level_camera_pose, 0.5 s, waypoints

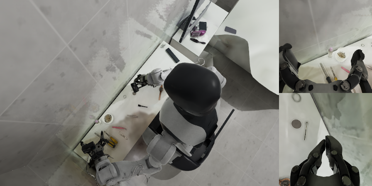R -21 1270 378, -61 78 11, -40 -42 82, 0. L -290 1101 -23, -47 28 84, 88 3 48, 120. Camera 1383, 0 98 22, 100 0 0
R495818344439578511460458582000 L427775244453528584588503548120

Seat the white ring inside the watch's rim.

R476833320453587513441458569000
